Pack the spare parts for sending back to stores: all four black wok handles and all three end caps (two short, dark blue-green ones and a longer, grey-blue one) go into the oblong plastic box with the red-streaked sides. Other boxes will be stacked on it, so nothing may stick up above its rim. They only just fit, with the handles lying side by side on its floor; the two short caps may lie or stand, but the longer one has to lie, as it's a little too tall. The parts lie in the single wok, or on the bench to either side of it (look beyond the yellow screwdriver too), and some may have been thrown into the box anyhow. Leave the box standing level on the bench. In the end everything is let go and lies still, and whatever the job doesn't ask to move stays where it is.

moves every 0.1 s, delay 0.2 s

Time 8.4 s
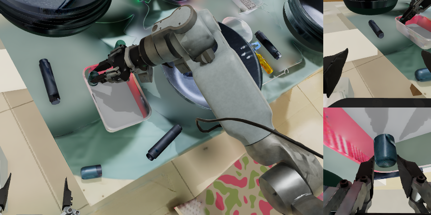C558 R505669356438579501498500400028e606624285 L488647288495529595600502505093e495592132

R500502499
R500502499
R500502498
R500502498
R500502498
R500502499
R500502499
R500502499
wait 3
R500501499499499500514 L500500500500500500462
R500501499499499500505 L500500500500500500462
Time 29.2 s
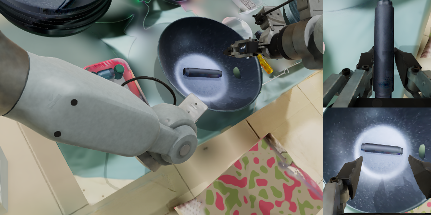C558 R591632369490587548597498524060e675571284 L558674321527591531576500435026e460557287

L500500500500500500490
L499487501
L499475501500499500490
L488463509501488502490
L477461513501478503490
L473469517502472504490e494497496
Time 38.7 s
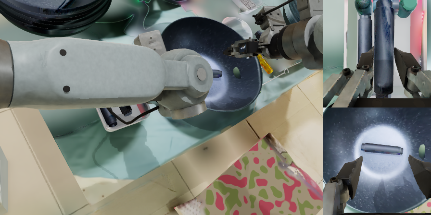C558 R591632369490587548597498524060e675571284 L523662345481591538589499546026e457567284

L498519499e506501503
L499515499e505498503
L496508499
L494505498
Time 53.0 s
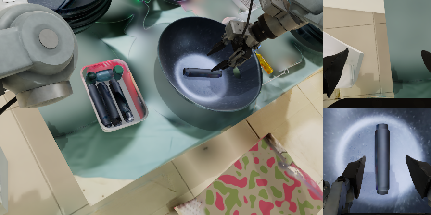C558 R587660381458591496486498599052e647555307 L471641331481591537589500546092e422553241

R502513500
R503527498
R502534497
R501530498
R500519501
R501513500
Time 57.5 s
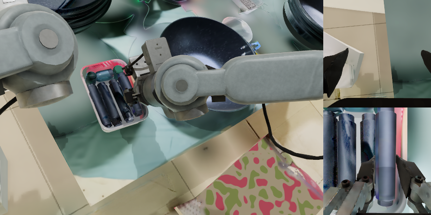C558 R533669347489591540590492543026e622558315 L471641331481591537589500546092e422553241

hold
hold
hold
R500500499500500500514
hold
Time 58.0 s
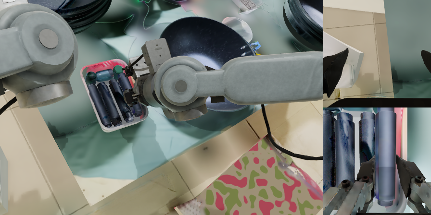C558 R533669348489591540590491543026e622559315 L471641331481591537589500546092e422553241

R499494499
R500488499500500500495
R498474499500500500492
R496464499500500500493
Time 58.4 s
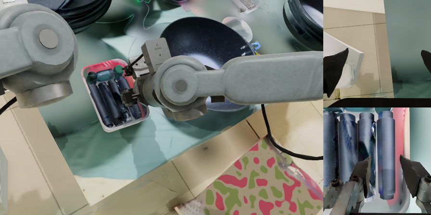C558 R533668347489591540590492543037e622558315 L471641331481591537589500546092e422553241

R490451497501500500540e506489499
R488445494501500500540e505490499
R486454493500499501540
R489464495500499501535
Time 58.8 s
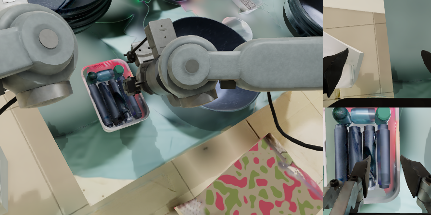C558 R531653346491591541590490542048e623553315 L471641331481591537589500546092e422553241

R495482497500500500522
R497493498501499500513
hold
hold
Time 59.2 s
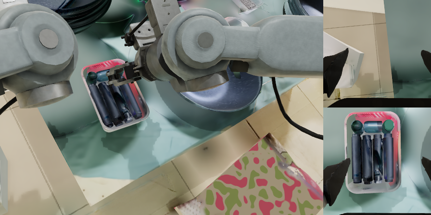C558 R527641345489591541590492542090e623549314 L471641331481591537589500546092e422553241

hold
hold
hold
hold
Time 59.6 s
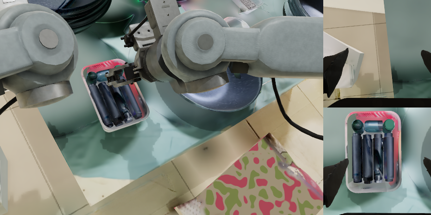C558 R527641345489591541590491543092e623549314 L471641331481591537589500546092e422553241

hold
hold
hold
hold
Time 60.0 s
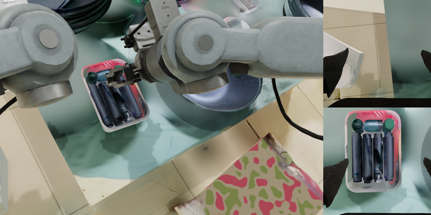C558 R528642345489591541590491543092e623549314 L471641331481591537589500546092e422553241

hold
hold
hold
hold
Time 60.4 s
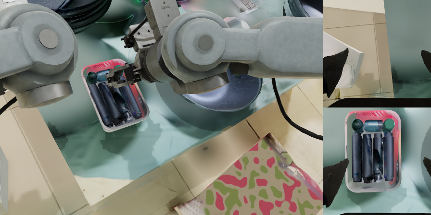C558 R528642345489591541590491543092e623549314 L471641331481591537589500546092e422553241

done
